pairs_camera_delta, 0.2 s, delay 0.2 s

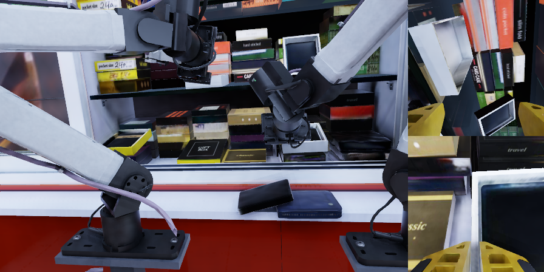R 194 2 703, 21 27 94, 98 -4 -20, 6. L 3 -176 655, 26 -9 96, 12 -98 -13, 62. Camera 257, -8 -97 -21

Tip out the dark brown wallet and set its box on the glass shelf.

R: position x=-12 y=-12 z=-53 rotation rx=-1.1 ry=-3.9 rz=-0.8 grip=-2 | L: position x=+19 y=-1 z=-15 rotation rx=-4.2 ry=+16.9 rz=+10.7 grip=-1
